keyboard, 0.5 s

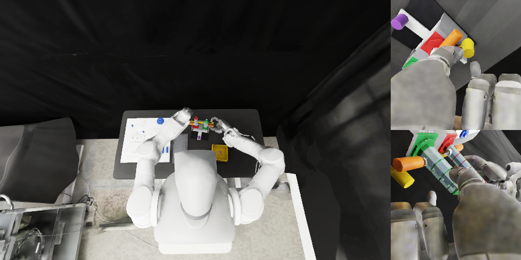R 113 1121 497, -77 59 24, -32 -3 -95, 38, tips -43 -71 200, -41 -117 198, -19 -77 100, 0 -79 94, 19 -84 81. L -47 1140 550, -9 100 1, 18 0 98, 21, tips -41 83 194, -39 110 195, -17 76 101, 2 78 95, 22 81 85. Camera 1268, -1 93 37, 100 1 0

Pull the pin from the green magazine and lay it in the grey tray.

R> z3 L> a1 r2 z2
